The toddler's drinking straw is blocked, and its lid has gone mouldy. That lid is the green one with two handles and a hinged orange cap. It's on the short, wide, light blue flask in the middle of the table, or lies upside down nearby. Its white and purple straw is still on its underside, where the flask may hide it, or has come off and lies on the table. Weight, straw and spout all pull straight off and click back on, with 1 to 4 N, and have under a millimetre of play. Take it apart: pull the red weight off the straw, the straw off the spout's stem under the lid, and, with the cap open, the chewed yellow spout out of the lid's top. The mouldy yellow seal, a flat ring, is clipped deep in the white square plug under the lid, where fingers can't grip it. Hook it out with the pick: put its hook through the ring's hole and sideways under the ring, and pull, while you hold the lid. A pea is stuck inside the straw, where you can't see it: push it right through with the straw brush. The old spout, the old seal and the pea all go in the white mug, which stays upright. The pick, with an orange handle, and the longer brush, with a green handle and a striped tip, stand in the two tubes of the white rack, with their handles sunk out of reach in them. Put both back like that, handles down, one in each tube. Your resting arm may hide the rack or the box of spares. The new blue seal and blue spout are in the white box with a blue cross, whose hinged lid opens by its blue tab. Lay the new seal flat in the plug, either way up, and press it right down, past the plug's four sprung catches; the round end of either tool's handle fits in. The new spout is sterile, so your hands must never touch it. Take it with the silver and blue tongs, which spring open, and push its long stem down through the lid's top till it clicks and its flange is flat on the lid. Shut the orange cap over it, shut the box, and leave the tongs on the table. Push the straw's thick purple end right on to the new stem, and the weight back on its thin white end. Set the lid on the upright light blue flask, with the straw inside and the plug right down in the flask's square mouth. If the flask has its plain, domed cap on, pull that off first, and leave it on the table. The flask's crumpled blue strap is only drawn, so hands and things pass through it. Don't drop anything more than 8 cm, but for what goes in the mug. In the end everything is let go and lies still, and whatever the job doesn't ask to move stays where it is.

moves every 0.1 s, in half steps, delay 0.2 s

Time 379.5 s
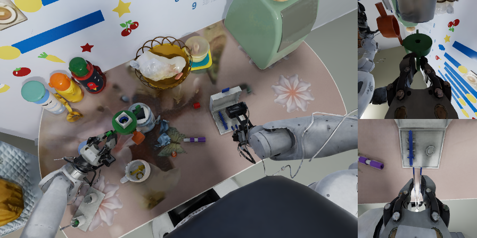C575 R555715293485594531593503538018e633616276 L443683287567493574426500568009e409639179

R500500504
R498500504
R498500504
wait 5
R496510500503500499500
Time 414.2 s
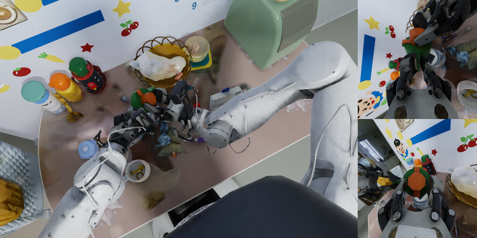C575 R471667313409496541536539585056e580612308 L462669302519551584558563448009e410641179

L494504499
L494504499
R522502487497500501500 L493504501
R548504477495500502500 L493504501
R552510481486504502494 L493506501
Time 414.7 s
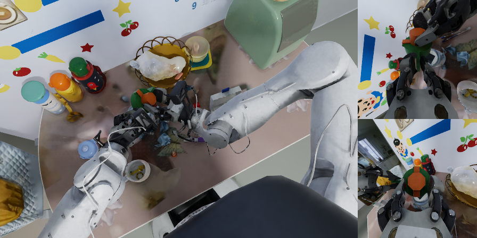C575 R472668312409496541536539585057e580612308 L462669302519551584558563448009e410641179

R541514485479506503494 L492508498
R529518488471508503488 L491508500
R524524492465510502489 L491508500
R520522492462510503493 L489508499
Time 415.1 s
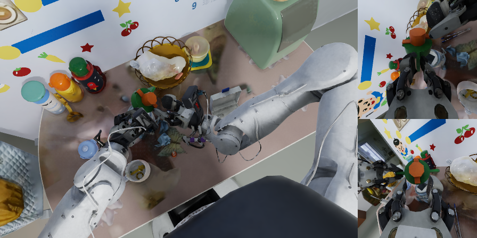C575 R480670308410500543537549579051e586612307 L462669302519551584558563448009e410641179

R518522491462510503500 L489508499
R518522491463510502500 L489508499
R518522491463510502500e534512490 L489508499
R520522492462510499500e535512489 L489508499
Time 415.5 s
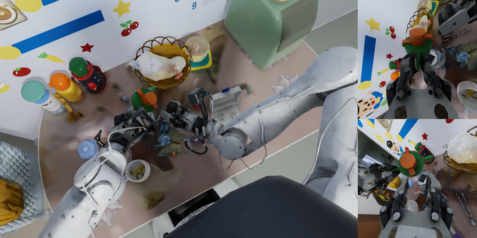C575 R484676306413511548542568560043e591615306 L462669302519551584558563448009e410641179

R520524492462512499500 L491508500
R519520494464512500500 L494506499
R518522491463512497500 L498504499
R519520494464512495500 L498504499
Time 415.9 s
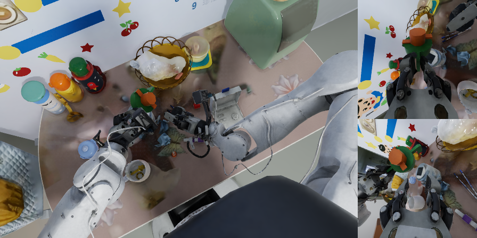C575 R488681304417526549546581536043e597616304 L461669302519551584558563449009e410641179

R517518493466512496500
R518518496467514494500
R517518493467514494500
R516518495469516495500
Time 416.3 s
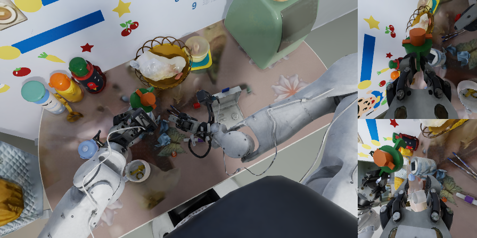C575 R492687301422543546552585509043e601616303 L461669302518551584558563449009e410641179

R518520496468516493500
R519520494468516493500
R518518496471518492500
R516520495471518492500
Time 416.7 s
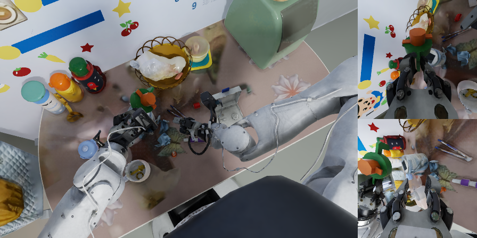C575 R496693299430558542556581482043e603616302 L461669302518551584558563448009e410641179

R516520495471520492500
R518522496471522490500
R518524496472522488500
R518524496472522488500
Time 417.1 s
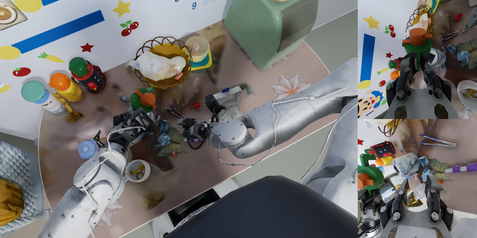C575 R500698297440572535557569456043e604616301 L461670302518552584558563448009e410641179

R518522496474522489500
R518522496476524490500
R516524495473526491500
R516524495473526491500
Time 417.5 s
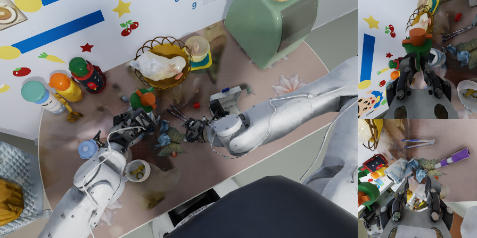C575 R505703294452583528554553434043e603616302 L461670302518552584558563448009e410641179

R517524497476526490500
R518524496478528491500
R518524496478528491500
R519526494478528491500
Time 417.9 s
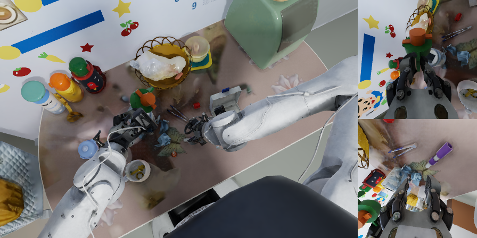C575 R508708292462591519542535416043e602618302 L461670302518552584558563448009e410641179

R518524496478530491500
R510516498487518495500
R509512500490516497500
R511514496487518495500
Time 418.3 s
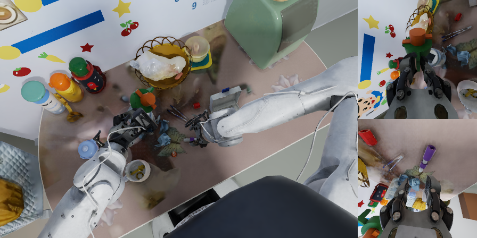C575 R512713290471595510527518405043e601619302 L461670302518552584558563448009e410641179

R513516497487518495500
R507510504494512499500
R508508502494510499500
R509510500490514497500
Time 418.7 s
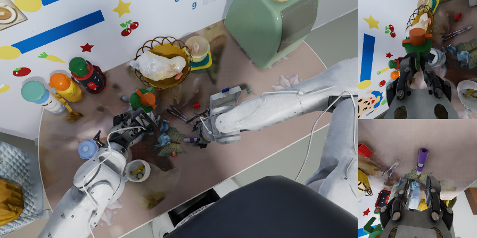C575 R513716289473596505517510402043e601621302 L461670302518552584558563448009e410641179

R511512501490516497500
R511512501490516497500
R508510502493512496500
R504504504
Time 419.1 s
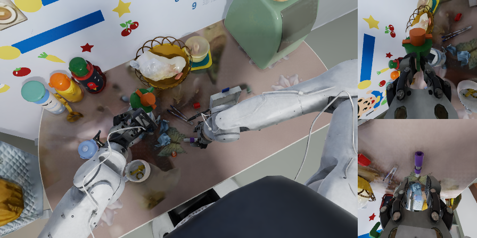C575 R515718288475597500508502400043e602622302 L461670302518552584558563448009e410641179

R500502504e504508496
R501500503e506508496
R503500504
R503500504
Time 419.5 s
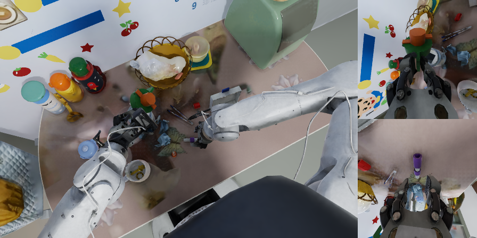C575 R515718288476597499504500400043e602623301 L461670302518552584558563448009e410641179

R503500504
R503502504
R503502504
R503500504
R503500504
R503500504
R503500504
R503500504
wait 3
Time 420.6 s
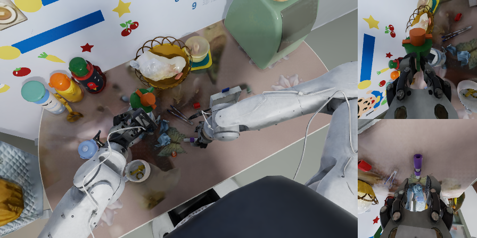C575 R516718288476597499504500400043e602623301 L461670302518552584558563448009e410641179

hold
R496518500
R491532500
R492534498499500502500
R497522496
R497518496
R495518497
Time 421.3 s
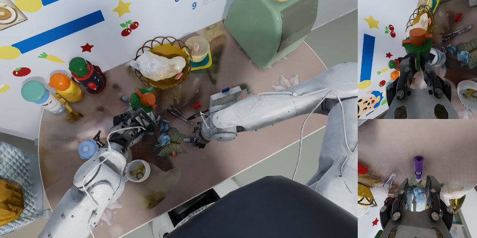C575 R514723288475597499504500400043e600625302 L461670302518552584558563448009e410641179

R496518498
R498518499e497518496
R498514499e500518496
R496512498
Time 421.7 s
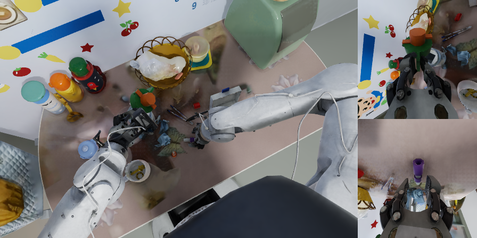C575 R513726288475597499504500400043e599627302 L461670302518552584558563448009e410641179

R496514500
R494510499
R496504498500500500460
R498502499500500500460
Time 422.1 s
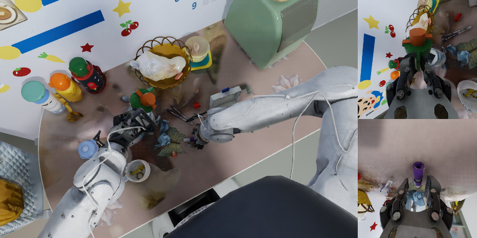C575 R513729288475597499504500400043e598629301 L461670302518552584558563448009e410641179

R498500499500500500471
R498500499500500500480
R498500499500500500480
R498500499500500500480
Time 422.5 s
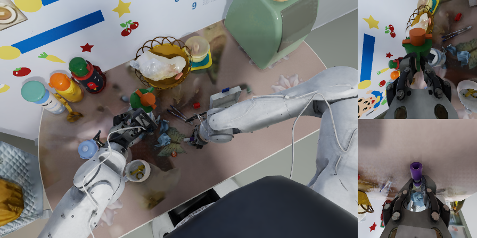C575 R513729288475597499504500400021e598629301 L461670302518552584558563448009e410641179

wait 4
R499472502502498501490 L498498499499500497493
R497442505504494502490 L498498499498500495493
R485428512507484508490 L496492496495498488493
R478430518510476512490 L496488491494496481493
R476434521514470512490 L491482491493494478493
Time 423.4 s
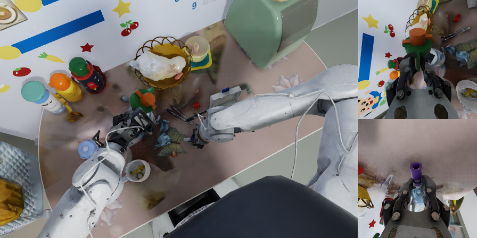C575 R512722288475597499508501400021e599627301 L461670301520552583560561447009e410641179

R473434522516468513490 L492482489490496475493
R475438519515466514490 L491480491490496475493
R476440517516466517490 L488482492490496475493
R476444512516468517490 L490484493489496477493
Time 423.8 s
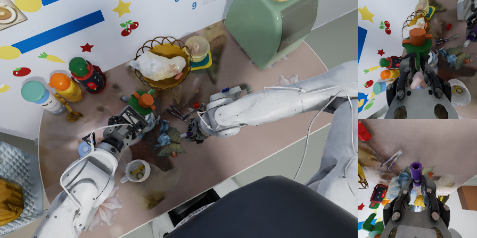C575 R508710291467594501529511405021e603622301 L460667299526554580570546446009e409640177

R476446508516468517490 L490486493489496477493
R478450504517468515490 L492486494489496477493
R479452503519470516490 L489486495488496478493
R477456497518470518490 L489486495488498478493
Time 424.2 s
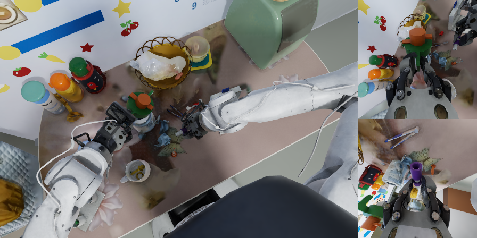C575 R503699293456590502549526417020e606618300 L459665297534555576578528444009e408639175

R479460494518470518490 L491486495490498479493
R480466490519470516490 L490488497489498481493
R479468487519470516490 L493490496488498480493
R480472483519470516490 L492488498487498482493e504506506
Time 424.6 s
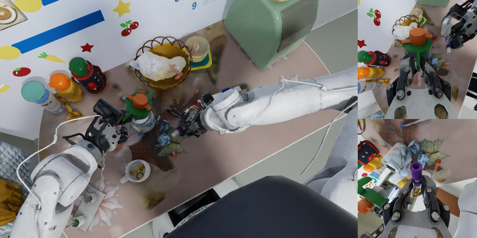C575 R498691292445583502562543434020e609617299 L458663295542556571582510444009e408639174

R480476481520472517490 L493488496487498482493e504508506
R481480479521472515490 L497488496488498480493
R481484475521472515490 L496492496487500482493
R481488475521472515490 L497492496488500483493
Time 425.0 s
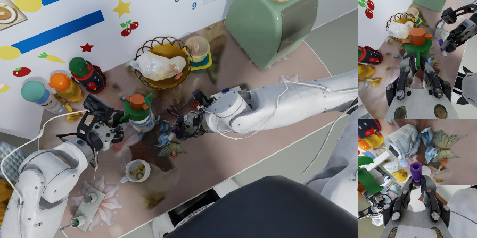C575 R493685289434576501568559456020e610616298 L457661294549557566583493445009e408639175

R480490472522472514490 L496492496488498485493
R480494472522472514490 L497494492488498485493
R478494469522472514490 L496492494488498485493
R479498471523472512490 L497494492486498484493
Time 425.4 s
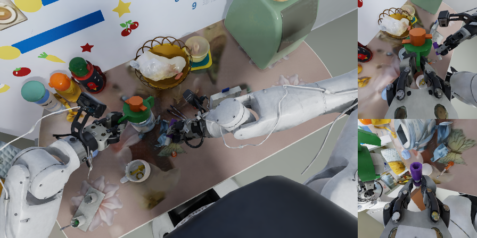C575 R489682285426568500566573482020e610617298 L457661292556557561581477447009e408639176

R477498470523472512490 L497492492485498486493
R476500472525474513490 L497494492487500487493
R478502473525474513490 L497494492488500487493
R478504473524474510490 L499496488487498487493
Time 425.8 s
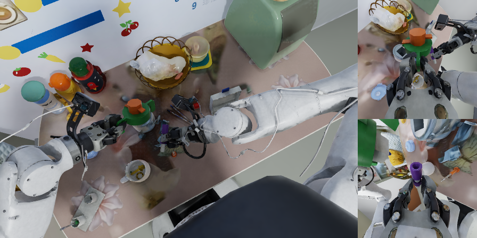C575 R483681280420560496560580509020e607617300 L457660289561557555579462451009e408638177

R476504477526474511490 L499494488487498487493
R474504476526474511490 L497496487487498487493
R476506477527474509490 L496496487486498488493
R485502486515484505490 L497498492492498494493
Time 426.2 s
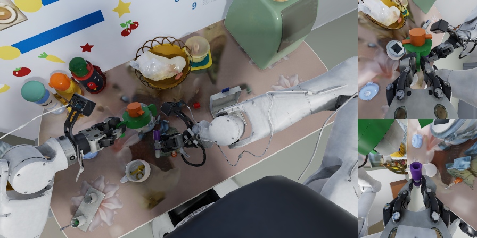C575 R478681275416554492548581534020e602617302 L457660286567556549575450456009e408638177

R488502489513486505490 L498496495494498495493
R485502490517484506490 L500496491493498492493
R484502487516484504490 L498498490493498492493
R490502493510490503490 L496498494496500496493
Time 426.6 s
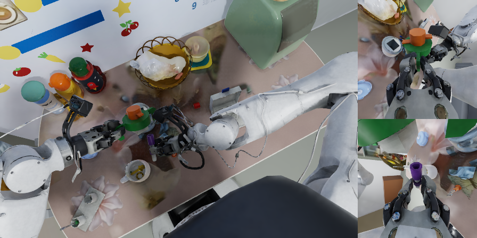C575 R474681272415551487538577551020e597617304 L457660284569555546572443460009e408637177

R492502494510492503490 L498500495496500498493
R492504494510492503490 L500498496496498496493
R490502493512490504490 L501496494494498495493
R489500495512490504490 L499498493496500496493
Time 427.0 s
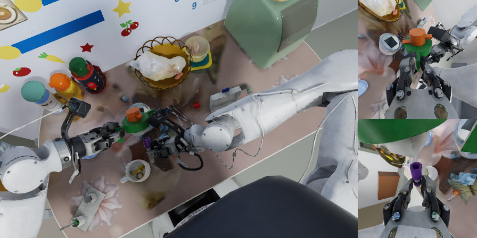C575 R472681270415550485532573560020e593617305 L457660283571555545570439463009e408637177

R490500493512490504490 L498498495496500496493
R494500495506494501490 L497498496
hold
hold
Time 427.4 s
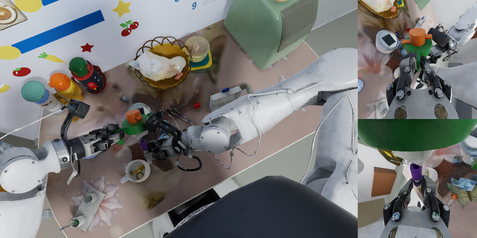C575 R470681268414549483526570567020e591616306 L457660281572554543569436465009e408637176

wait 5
R500496504
R497492510497502501490
R497492510
R498490513
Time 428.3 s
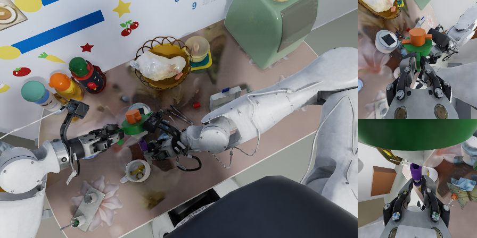C575 R470681268415549482526569567020e590616306 L457660281572554543568436466009e408637176

R498490513497502501490
R496490512
R497490510
R496488512
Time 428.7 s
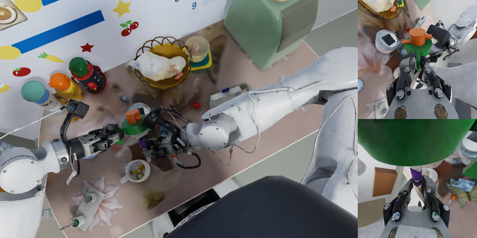C575 R469680270414549483527571566020e591615306 L457660281572554543568436466009e408637176

R496490512
R496490512
R496490512
R496490512
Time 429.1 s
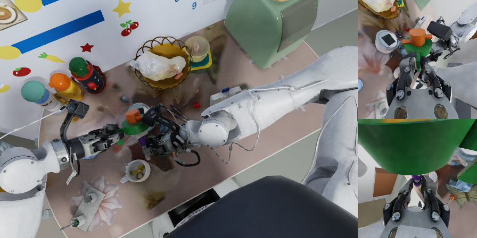C575 R469678272414549483527571565020e591615306 L457660281572554543568436466009e408637176

R498494508
R500496504
hold
hold
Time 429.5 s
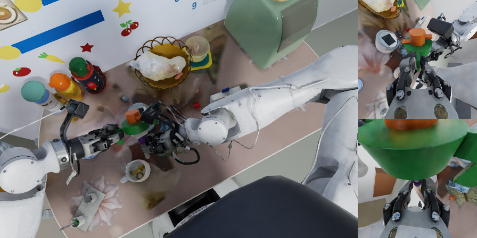C575 R468677273414549483527571565020e591614306 L456660281572554543568436466009e408637176

R499494506
R496490512
R493484519
R492480525
R495484518
R497492510
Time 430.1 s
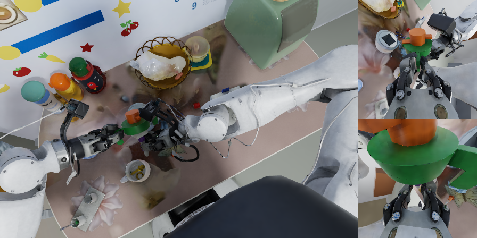C575 R468675275415549482527571565020e592613306 L456660281572554543568436466009e408637176

R497496505
R497496505
R498496504
R498498504
R497496505
R497496505
R498496504
R497496505
R497496505
R497496505
R497496505
R497496505
R498498504
R498498504502502501522
R498498504500502500522
R499498502500500500519
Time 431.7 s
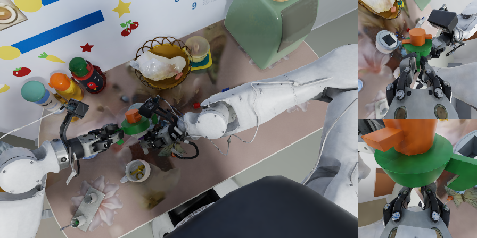C575 R467674276415549482527571565021e592612306 L456659281572554543568436466009e408637176

hold
hold
R502502496
R502502496
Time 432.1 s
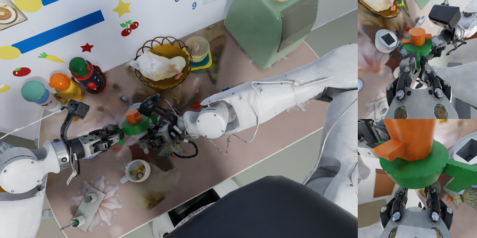C575 R467674277414549483528571565042e593612305 L457660281572554542568436466009e408637176

R527488500
R551476506
R563482509504494496500
R563492507511490492500
R563508509516486486500
R562520511520482483500
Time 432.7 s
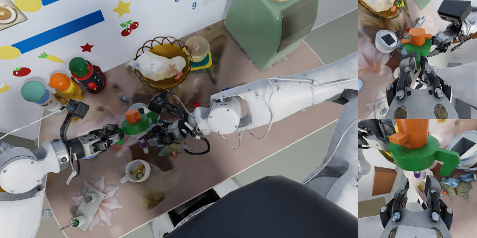C575 R476670279416551482526568568042e602610302 L456660281572554543568436466009e408637176

R558530518521480481500
R555536524522478480500
R550540534522478480500
R547542540520480479500
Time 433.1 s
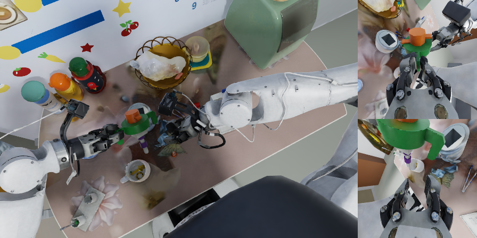C575 R488674282425563479523554581042e609607299 L456660281572554543568436466009e408637176

R529530526512488486500
R524532528511488488500
R530542538515482483500
R528536534513486484500
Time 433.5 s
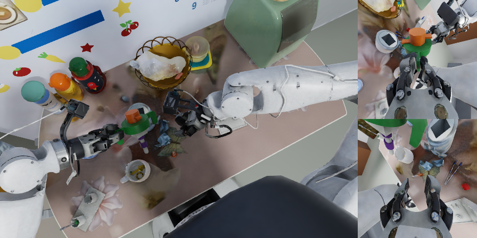C575 R496681289436574479518541590042e609605299 L456660281572554543568436466009e408637176

R523536534511486483500
R526546542514482482500
R523540539513486484500
R524542537511486483500
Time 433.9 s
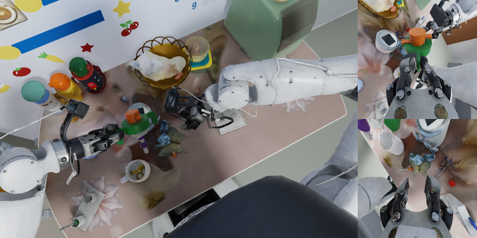C575 R501688297447582480511530595042e605603300 L456660281572554543568436466009e408637176

R526548542513482479500
R522544536509486482500
R520544535509484482500
R526552542514480478500
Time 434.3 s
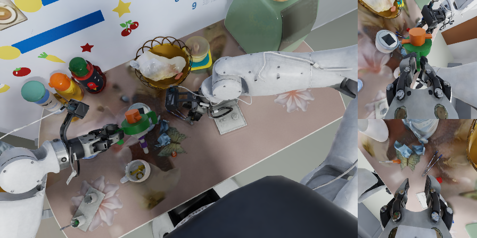C575 R505695306459590483503520598042e598602303 L456660281572554543568436466009e408637176

R520540531511486483500
R520540528509484482500
R525548535511478479500
R520538523508486484500e470512507
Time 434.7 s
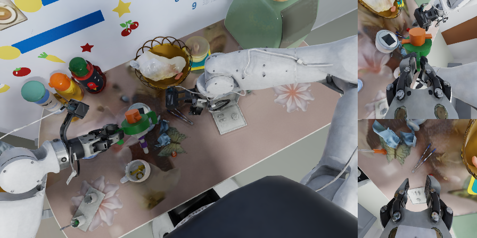C575 R508703314471595487493511599042e591602305 L456660281572554543568436466009e408637176

R518534518508486484500
R518534518508484484500
R517534520508484484500
R515526510505490489500
